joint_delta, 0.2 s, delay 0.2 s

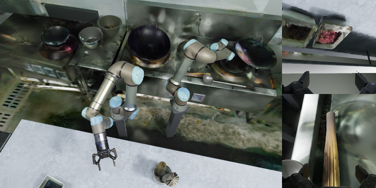R joints 29 -68 93 -96 -84 46, 394 -686 122, -6 33 -94, 95 -27 -15, 88. L joints 232 -102 124 -167 -50 -21, -581 373 399, -88 -13 -46, 11 -99 7, 87. Camera -848 204 1561, 56 -8 -83, -14 -99 0

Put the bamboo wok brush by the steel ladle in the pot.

R508521584394502507500 L500500500500500500501
